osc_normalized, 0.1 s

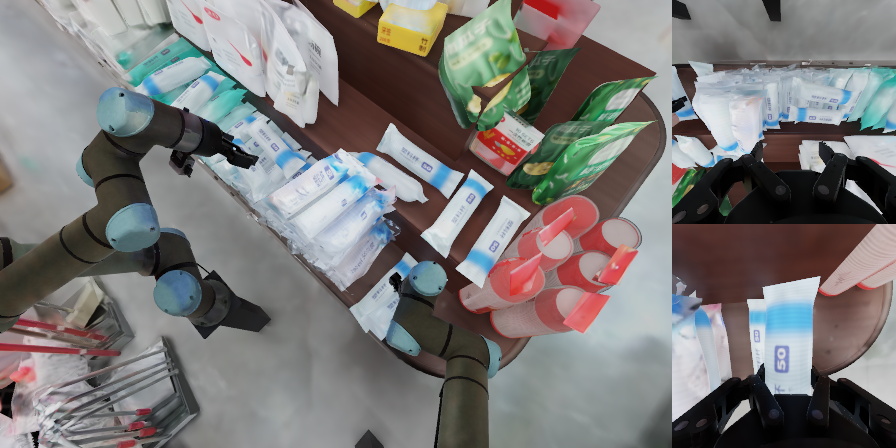R 451 -70 191, 0 0 -100, -10 -99 0, 67. L 377 454 525, 49 1 -87, -2 100 0, 88. Camera 236 -54 1188, 22 29 -93, 71 -71 -5

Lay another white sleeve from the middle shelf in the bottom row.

[-0.001, -0.047, -0.163, 0.000, -0.003, 0.037, 0.38, 0.000, 0.000, 0.000, 0.000, 0.000, 0.000, -1.00]
